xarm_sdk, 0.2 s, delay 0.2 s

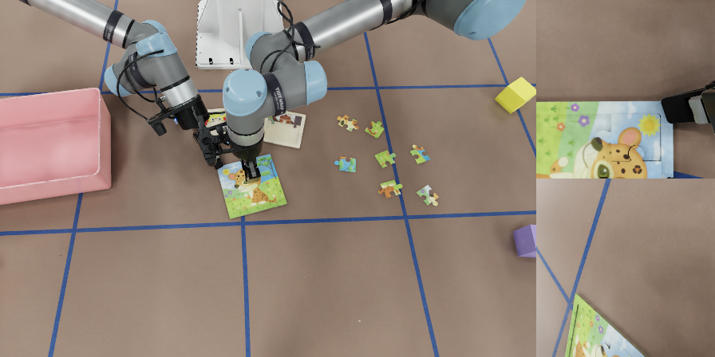R 443 -69 18, 60 38 -71, -60 -37 -71, 0. L 460 5 18, 0 0 -100, -97 -23 0, 53. Camera 849 2 815, -41 6 -91, 6 100 4
right.set_servo_cartesian([443.4, -68.8, 17.5, -135.0, 0.2, -58.0])
right.set_gripper_position(4)
left.set_servo_cartesian([459.8, 4.8, 18.4, -179.9, -0.1, -76.6])
left.set_gripper_position(515)

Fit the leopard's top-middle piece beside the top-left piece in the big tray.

right.set_servo_cartesian([443.4, -68.9, 17.5, -135.0, 0.2, -58.0])
right.set_gripper_position(0)
left.set_servo_cartesian([459.6, 4.4, 74.4, -179.9, -0.1, -76.5])
left.set_gripper_position(514)
